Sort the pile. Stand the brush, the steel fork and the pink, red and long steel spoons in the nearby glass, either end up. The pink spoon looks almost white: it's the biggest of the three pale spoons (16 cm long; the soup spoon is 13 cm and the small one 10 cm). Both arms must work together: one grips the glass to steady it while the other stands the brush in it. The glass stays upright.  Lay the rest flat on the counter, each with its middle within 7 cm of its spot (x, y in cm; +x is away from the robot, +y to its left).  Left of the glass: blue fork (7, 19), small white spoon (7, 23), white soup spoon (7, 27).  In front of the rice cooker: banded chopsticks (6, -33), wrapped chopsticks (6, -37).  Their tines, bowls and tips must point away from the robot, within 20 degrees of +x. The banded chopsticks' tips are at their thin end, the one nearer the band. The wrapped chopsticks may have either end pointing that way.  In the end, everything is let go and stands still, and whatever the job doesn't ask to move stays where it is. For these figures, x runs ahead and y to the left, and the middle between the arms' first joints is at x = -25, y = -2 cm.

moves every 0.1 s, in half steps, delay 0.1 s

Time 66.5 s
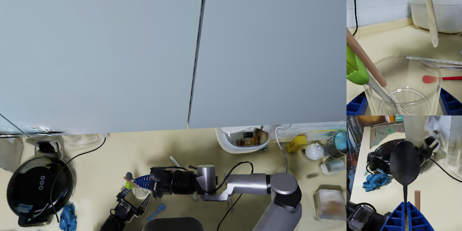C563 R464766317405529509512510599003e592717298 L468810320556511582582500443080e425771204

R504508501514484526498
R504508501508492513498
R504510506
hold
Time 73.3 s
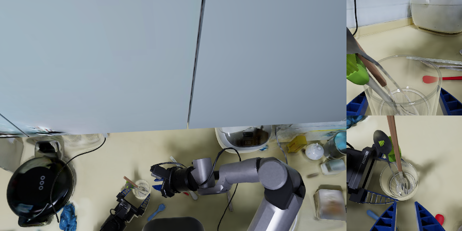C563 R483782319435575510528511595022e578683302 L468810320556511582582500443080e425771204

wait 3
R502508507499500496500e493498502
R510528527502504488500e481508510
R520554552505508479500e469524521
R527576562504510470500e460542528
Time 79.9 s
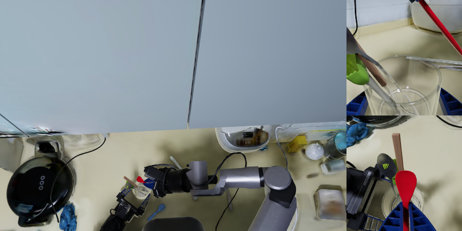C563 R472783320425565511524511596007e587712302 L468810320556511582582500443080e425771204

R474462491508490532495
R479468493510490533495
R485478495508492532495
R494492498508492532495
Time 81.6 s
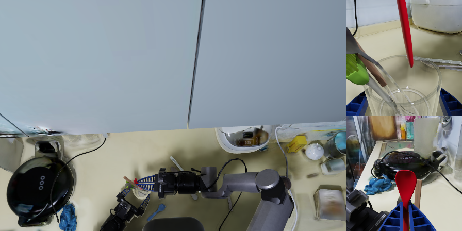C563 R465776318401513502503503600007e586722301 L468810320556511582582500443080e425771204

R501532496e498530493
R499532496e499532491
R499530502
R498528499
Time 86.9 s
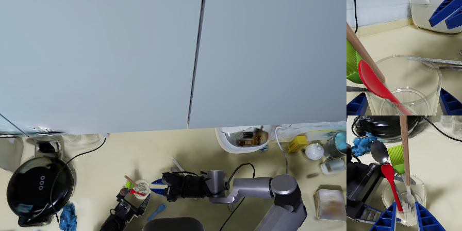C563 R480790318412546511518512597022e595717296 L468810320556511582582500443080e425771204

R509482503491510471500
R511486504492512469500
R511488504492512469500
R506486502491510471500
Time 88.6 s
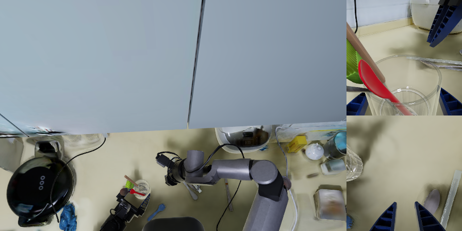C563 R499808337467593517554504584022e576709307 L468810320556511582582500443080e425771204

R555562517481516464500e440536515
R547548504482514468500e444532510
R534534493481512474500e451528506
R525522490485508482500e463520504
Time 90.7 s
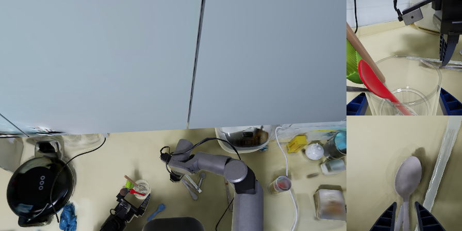C563 R512825337500600499562500579022e559719310 L468810320556511582582500443080e425771204

R500506500
R500506500
R502508501
R502510501
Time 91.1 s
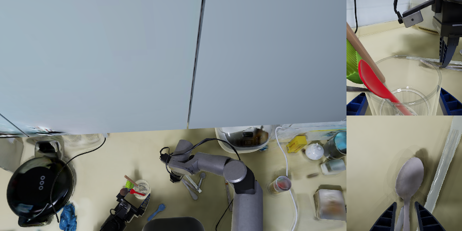C563 R512826337500600499561501579022e559720310 L468810320556511582582500443080e425771204

R501510503
R502510501
R502508501
R502508501
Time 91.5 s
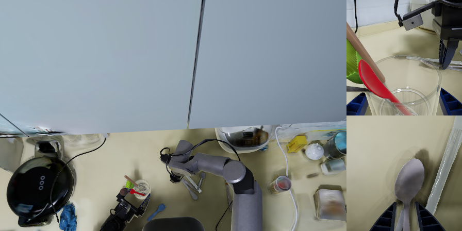C563 R512828337500600499561501579022e558721310 L468810320556511582582500443080e425771204

R501506503
R501504503
hold
hold
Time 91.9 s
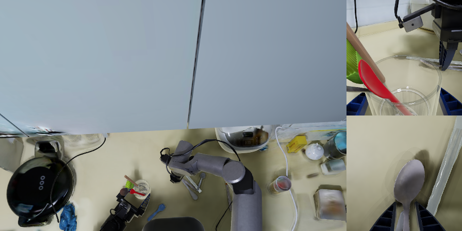C563 R512828337500600499561501579022e558722310 L468810320556511582582500443080e425771204

hold
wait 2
R500500500502500501478
R500500500502500501478
R503498499500500500489
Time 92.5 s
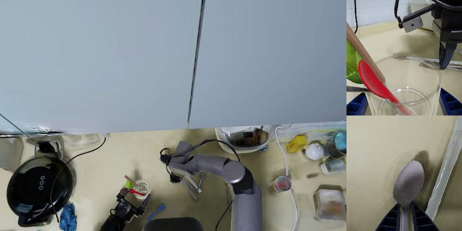C563 R512829337500600500561500579012e558722310 L468810320556511582582500443080e425771204

R502498501500500500489
R502498501500500500489
R502468501
R502438501
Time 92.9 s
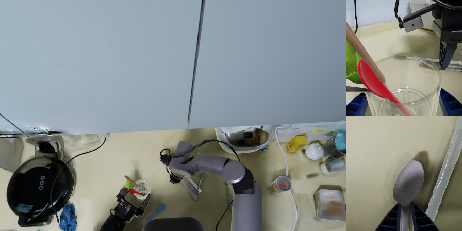C563 R512828337500600500560500580012e559721310 L468810320556511582582500443080e425771204

R472426494505496515490
R445432483511492529490
R439434474511488534490
R441434475511486534490
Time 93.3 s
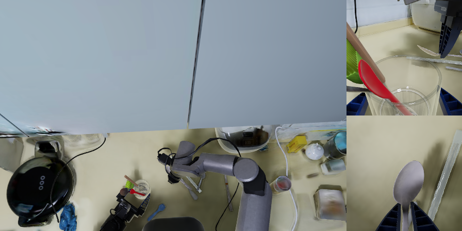C563 R505815334487599504557504582012e567713310 L468810320556511582582500443080e425771204

R441436475511488534490
R444438474511488534490
R445440474511488536490
R447442475509488535490
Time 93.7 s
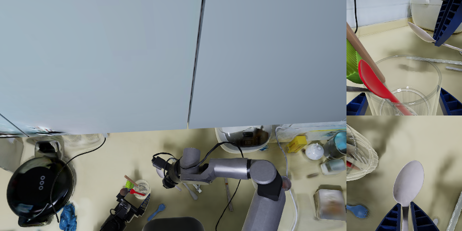C563 R493802329462592510547510588012e577709307 L468810320556511582582500443080e425771204

R449444476510490533490
R451446476511490534490
R454448475511488534490
R455450478510488533490
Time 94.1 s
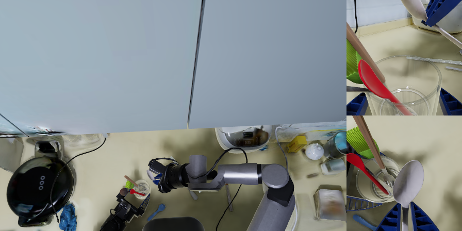C563 R482791325439578513536513592012e584709304 L468810320556511582582500443080e425771204

R457452478510488533490
R460454482510490533490
R464460481510490533490
R465462484510488533490
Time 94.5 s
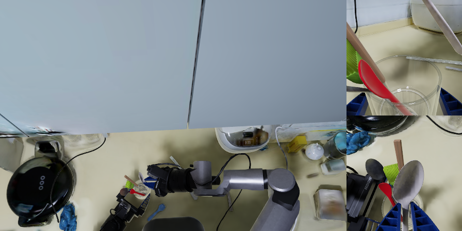C563 R472781320421560512524513596012e589713301 L468810320556511582582500443080e425771204

R471468486510490533490
R478476490510490533490
R490488492510490533490
R500500500510490531490
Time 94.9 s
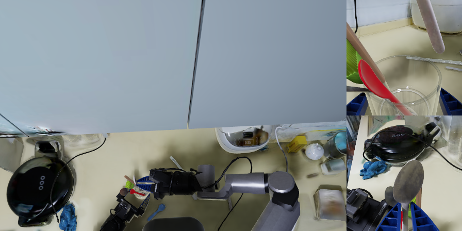C563 R466774317408539509514510599012e591717299 L468810320556511582582500443080e425771204

R504506501511488529490
R504508501511488529490
R503508503505494517490
R504510501
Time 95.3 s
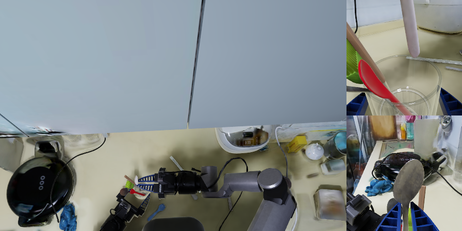C563 R466773317401514502503503600012e587719301 L468810320556511582582500443080e425771204

hold
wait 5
R499512502
R499524502
R498532499
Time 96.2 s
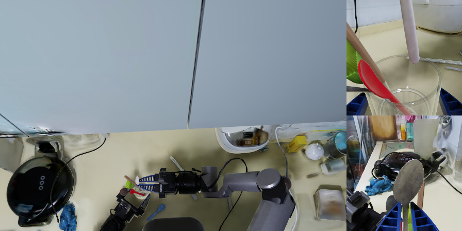C563 R466775318401513502503504600012e586720302 L468810320556511582582500443080e425771204

R501532498
R501532498e499532491
R501532498e500534489
R499530502
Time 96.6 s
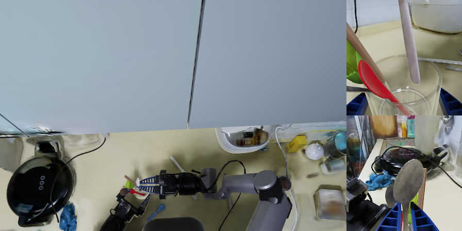C563 R466781317401514502502503600012e585725301 L468810320556511582582500443080e425771204

R498528499
R498518499
R499518497
R499520497
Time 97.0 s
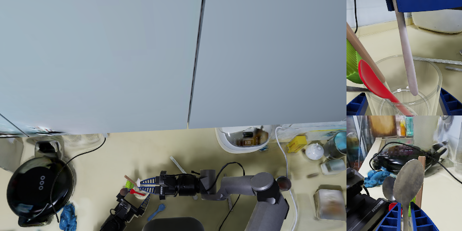C563 R466785318401513503503504600011e584729300 L468810320556511582582500443080e425771204

R499524496e499524491
R501522498e500524489
R499518502
R497514501
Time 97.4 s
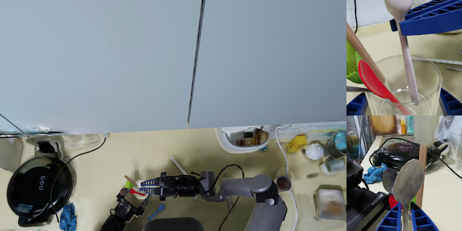C563 R466790317401514502503504600011e583733299 L468810320556511582582500443080e425771204

R498512499
R498512499
R499514497
R499512496
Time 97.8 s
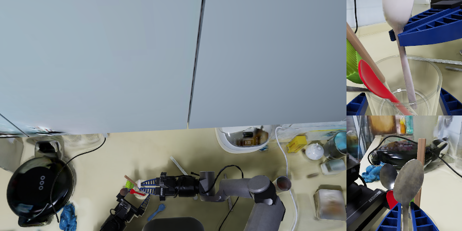C563 R466792318401513503503503600011e582734299 L468810320556511582582500443080e425771204

R501512498
R499510497
R499510497e501514492
R499510496e501514492
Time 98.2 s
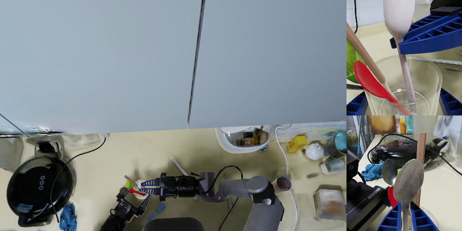C563 R466794317401513502503503600011e582736299 L468810320556511582582500443080e425771204

R499508502
R497508501
R498508499
R499510497
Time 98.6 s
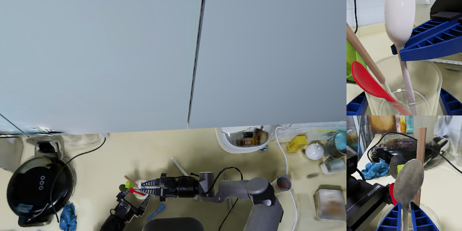C563 R466795318401513503503504600011e581737298 L468810320556511582582500443080e425771204

R499510497
R499510497
R501510498
R501506498
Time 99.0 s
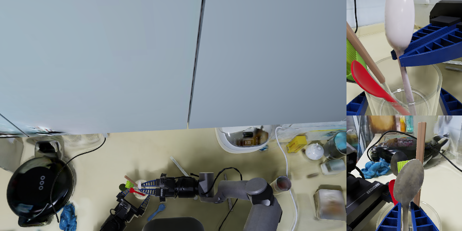C563 R466796318401513503503504600011e581738298 L468810320556511582582500443080e425771204

R499504497
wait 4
R501502498500500500514
R501500498500500500514
R500500500500500500511
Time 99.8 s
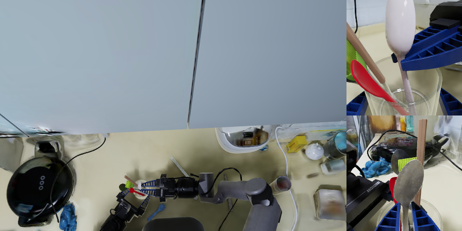C563 R466797317401513502503504600018e580739298 L468810320556511582582500443080e425771204

hold
hold
hold
hold
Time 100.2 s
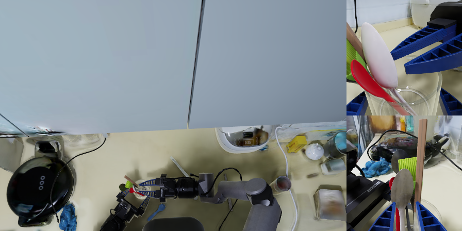C563 R466797317401513502503504600024e581738297 L468810320556511582582500443080e425771204

R534478501
R566456504
R571454508505494493500
R558460504508488488500
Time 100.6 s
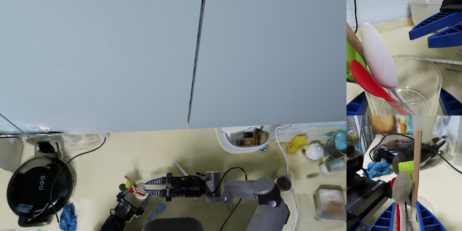C563 R472793318401513502503504600024e586734297 L468810320556511582582500443080e425771204

R547464504511484487500
R541472504511484487500
R521482505507492492500e514474496
R506492502e512498491
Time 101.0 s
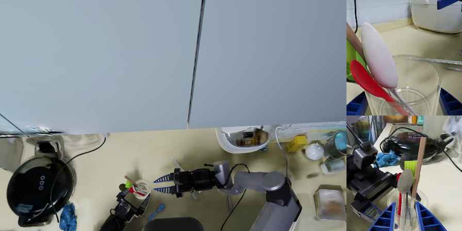C563 R483786318403523493492497600024e591720299 L468810320556511582582500443080e425771204

R499496502
hold
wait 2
R501500504e500500500
R500502513504502499500e500500500
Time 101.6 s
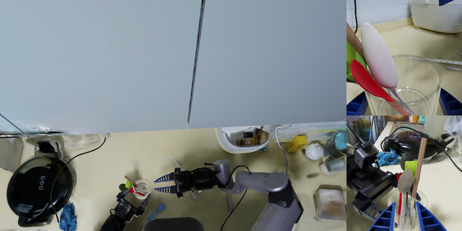C563 R484786318403524493492497600024e592719298 L468810320556511582582500443080e425771204

R500506523510506497500e500500500
R499510534515508495500e500500500
R501514540517508493500e497500501
R503516552520510492500e497502503
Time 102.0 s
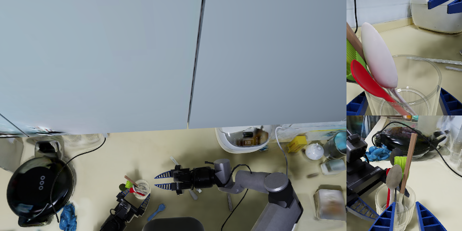C563 R484788324404527499496489599024e592720298 L468810320556511582582500443080e425771204

R504520561523512489500e495502502
R506520566526514486500e495500502
R511524570526514481500e495500502
R517526572526512480500e494500504
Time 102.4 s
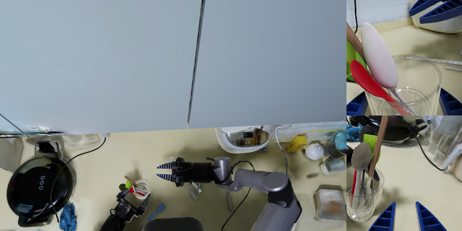C563 R486792337407535514503471596024e591720299 L468810320556511582582500443080e425771204

R521526578529512478500e492502504
R530530576528512474500e492502504
R535530574525510471500e494500504
R541534570525510466500e492500504
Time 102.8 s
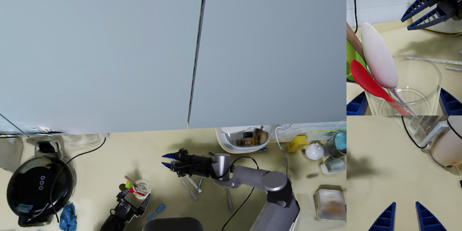C563 R492799353417547530504451587024e590720299 L468810320556511582582500443080e425771204

R545532565523506464500e492500506
R550536551517504464500e492500506
R555536547516502461500e492502504
R556536534512498460500e492504504
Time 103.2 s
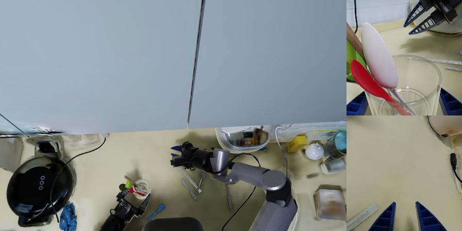C563 R503807366434562542491438578024e588720300 L468810320556511582582500443080e425771204

R558536523506496460500e492504504
R559536512501492460500e492502504
R556534503499490461500e492502506
R554530491494486462500e492502506
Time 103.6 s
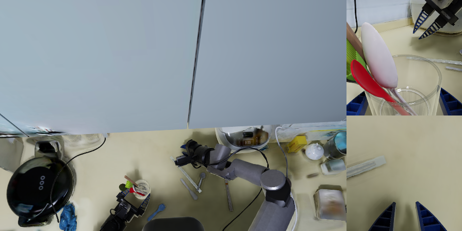C563 R516815370454578542469442575024e587720301 L468810320556511582582500443080e425771204

R547526481489482464500e492500506
R543522473488480468500e492500506
R540518465485478471500e492500504
R534514457481476474500e492500504
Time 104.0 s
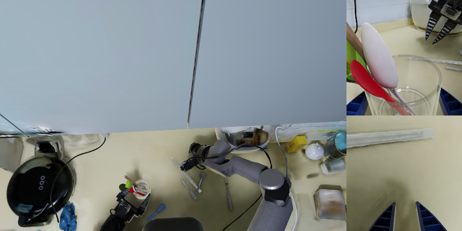C563 R528821364472591529444459572024e586720302 L468810320556511582582500443080e425771204

R529508453480474478500e492500504
R524504449479474482500e492500504
R518498449479474486500e492500504
R512494447479472488500e492500504
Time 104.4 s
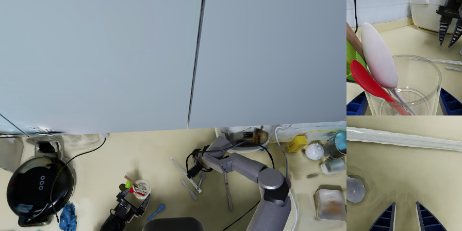C563 R534824353483598510426481564024e584720302 L468810320556511582582500443080e425771204

R510492448477474492500e492500504
R507488451479474495500e495500502
R505486455482476498500e495500502
R500486458483478500500e497500501
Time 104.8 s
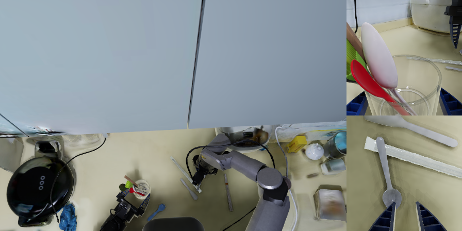C563 R537822341489599491413495549024e583721303 L468810320556511582582500443080e425771204

R503488463485482499500e497500503
R501488468487484500500e495500502
R499488474489486500500e495500502
R497490484493492502500e497500501
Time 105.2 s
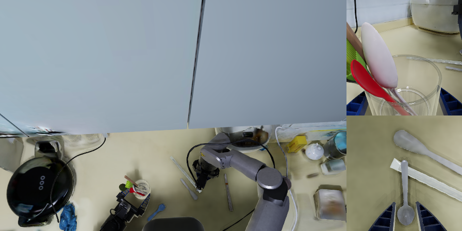C563 R538820334491597480408500539024e583721303 L468810320556511582582500443080e425771204

R496494492495496502500e497500501
Re497500501
hold
hold
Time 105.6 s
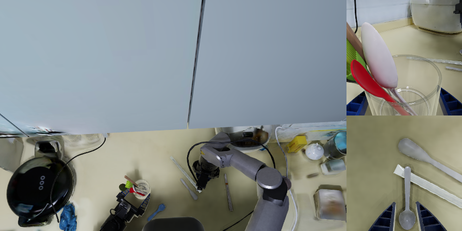C563 R538819332491596475406500535025e583721303 L468810320556511582582500443080e425771204

hold
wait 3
L500500500500500500523
L500500500500500500523
L500500500500500500515
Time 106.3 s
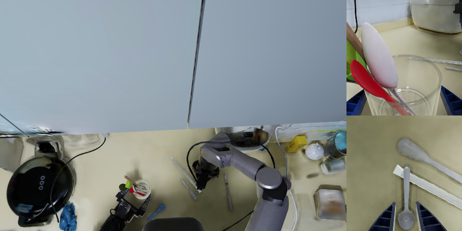C563 R538818332491596475406500535025e582721303 L468810320556511582582500443088e425771204

hold
hold
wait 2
L483498475
L468494453
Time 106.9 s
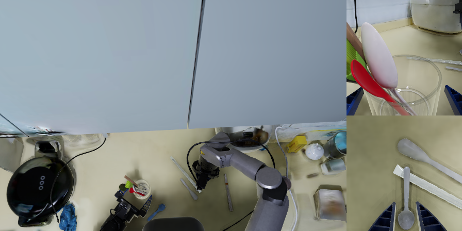C563 R538818332491596475406500535025e582721303 L468810320556511582582500443102e425771204

L461500442495500502500
L466500441491500507500
L481506451484504516500
L497512461476506521500
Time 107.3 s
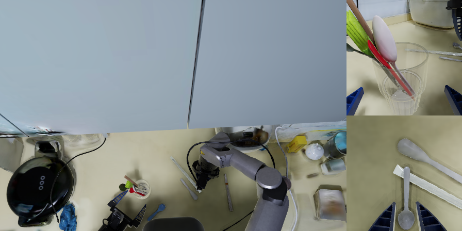C563 R538818332491596475406500535025e582721303 L461809308556517581582500443102e419763196

L513512469473508522500
L521512471474508525500
L523510476474510525500
L528512474474514525500
